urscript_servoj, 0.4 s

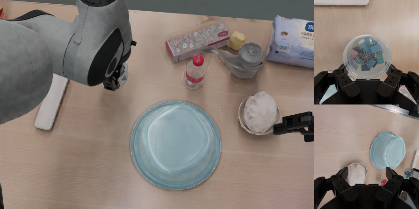R joints 4 -28 -28 -160 17 125 105, 320 -291 194, 1 47 -89, 1 89 47, 85. L joints -16 12 -1 -136 1 149 -142, 487 99 96, 2 0 -100, 98 -19 2, 79. Camera 142 -16 883, 31 2 -95, 6 -100 0
servoj([0.0720, -0.4810, -0.4888, -2.8011, 0.2913, 2.1814, 1.8239]) # right
rq_move(0) # right
servoj([-0.2721, 0.2090, -0.0252, -2.3775, 0.0129, 2.6003, -2.4806]) # left
rq_move(18) # left

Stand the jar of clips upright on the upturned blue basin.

rq_move(1) # right
servoj([-0.3233, -0.0017, -0.0558, -2.4124, 0.0002, 2.4113, -2.4925]) # left
rq_move(138) # left
